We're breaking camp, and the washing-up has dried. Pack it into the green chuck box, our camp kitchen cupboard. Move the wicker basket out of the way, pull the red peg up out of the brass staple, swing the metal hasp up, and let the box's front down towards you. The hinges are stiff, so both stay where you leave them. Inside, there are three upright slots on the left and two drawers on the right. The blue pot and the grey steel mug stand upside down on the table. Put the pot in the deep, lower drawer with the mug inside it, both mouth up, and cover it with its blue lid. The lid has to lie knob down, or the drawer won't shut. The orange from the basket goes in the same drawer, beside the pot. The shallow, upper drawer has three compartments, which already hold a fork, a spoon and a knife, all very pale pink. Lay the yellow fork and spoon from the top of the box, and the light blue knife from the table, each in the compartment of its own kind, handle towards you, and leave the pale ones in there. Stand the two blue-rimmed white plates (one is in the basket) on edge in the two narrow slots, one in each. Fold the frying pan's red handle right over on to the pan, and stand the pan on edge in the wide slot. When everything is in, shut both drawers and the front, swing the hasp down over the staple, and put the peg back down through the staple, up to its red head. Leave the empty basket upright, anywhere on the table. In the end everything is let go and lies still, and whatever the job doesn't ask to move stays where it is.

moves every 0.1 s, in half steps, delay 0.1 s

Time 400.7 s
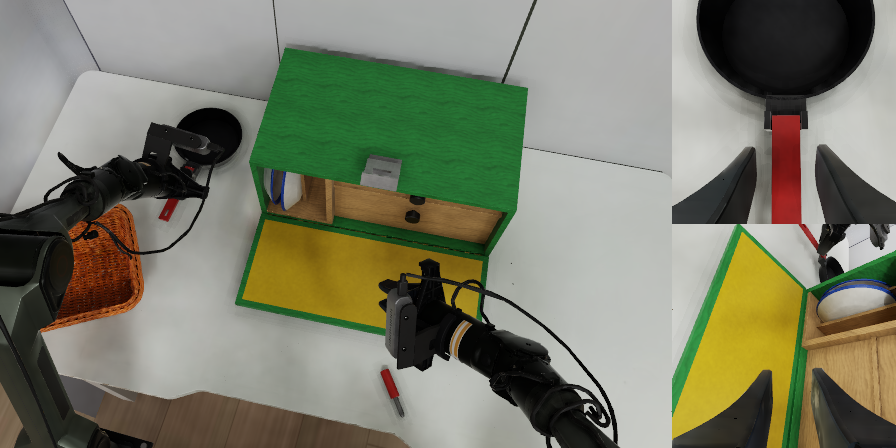C565 R516710319436550559500424565024 L428739387519585550594499467035

L500522498
L500522498
L500516498
L499510496
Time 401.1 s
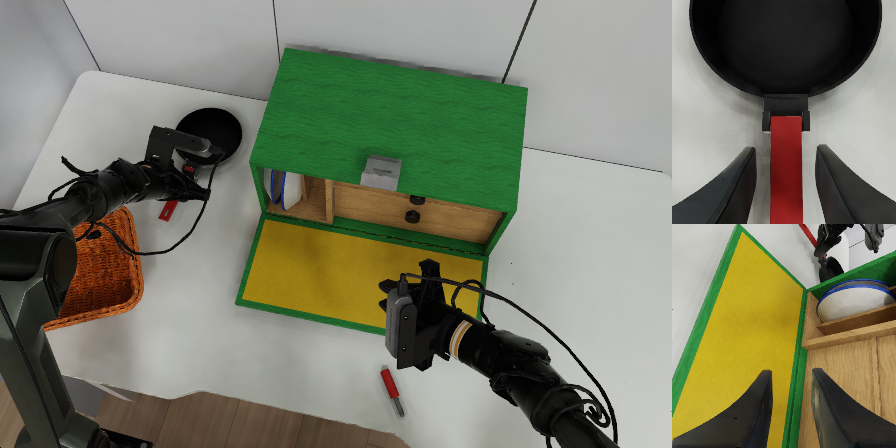C565 R516710319436550559500424565024 L428742387519585550594499467035

L499506496
L497504496
L497504496
L499506496
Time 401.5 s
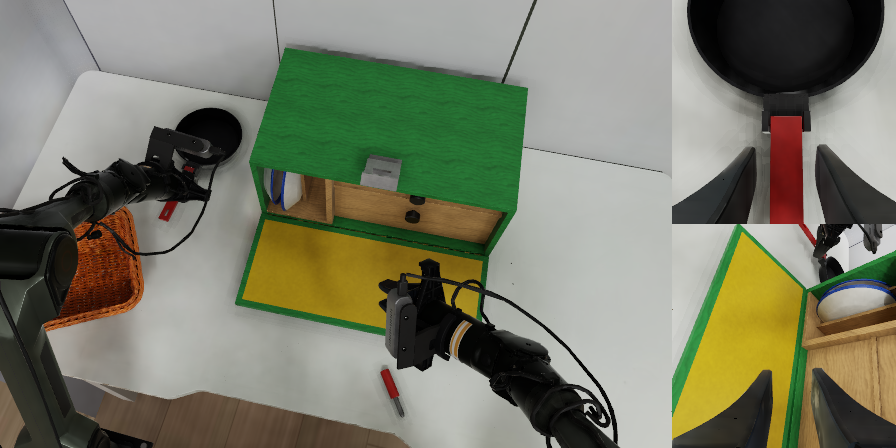C565 R516710319436550559500424565024 L428742387519585550594499467035

L499504496500498500464
L499504496500500500464
L500502498500500500479
L500500498500500500483
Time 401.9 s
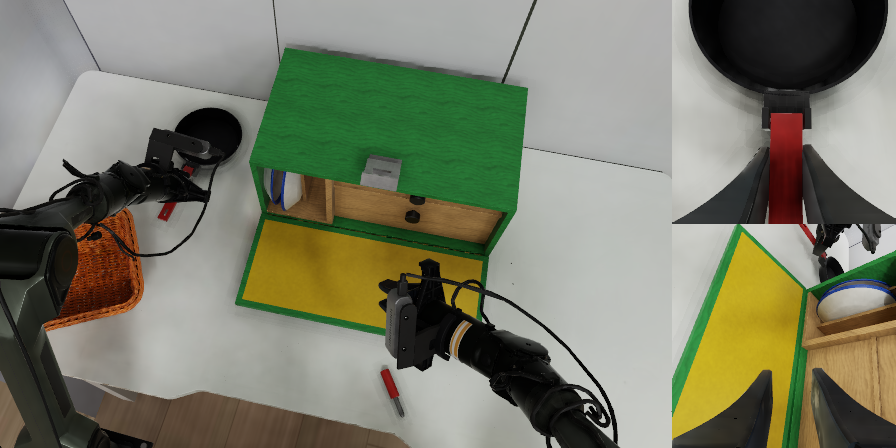C565 R516710319436550559500424565024 L428743387518585550595499467018

L502500498500500500483
L500500498500500500483
hold
hold
hold
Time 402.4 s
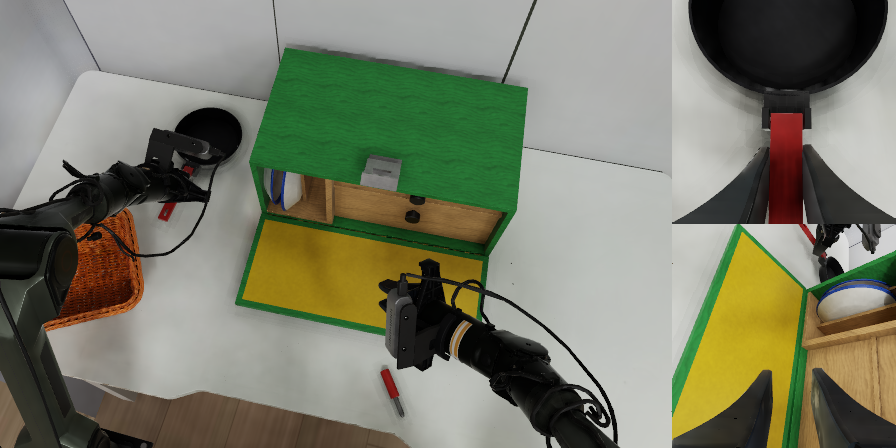C565 R516710319436550559500424565024 L428743387518584550595499467018

hold
R521502502512492491500 L500476502
R540504504523484483500 L499454504
R547506500530478477500 L497426507
R540508498532474475500 L499402513
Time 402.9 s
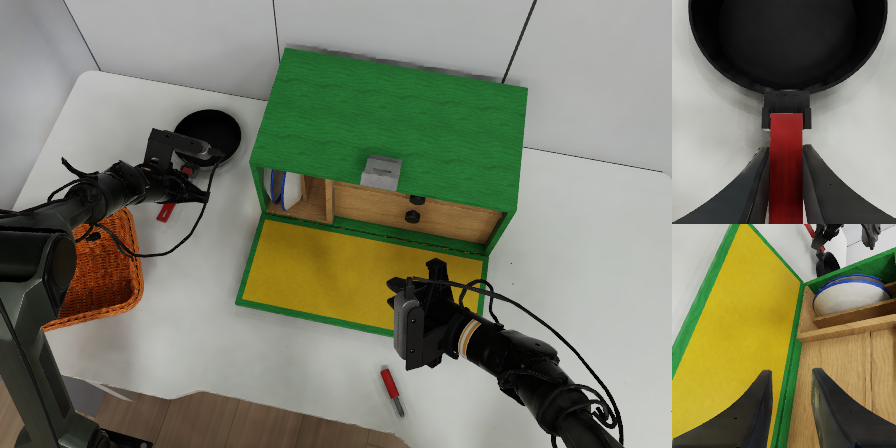C565 R520710320437549560494420560024 L427741385518586548594499467018

R523508495521480481500 L498410521508500498490
R515510495519480482500 L501404512506500501490
R512510498519478482500 L504402499502502502490
R510510498517480484500 L503410495500502502490
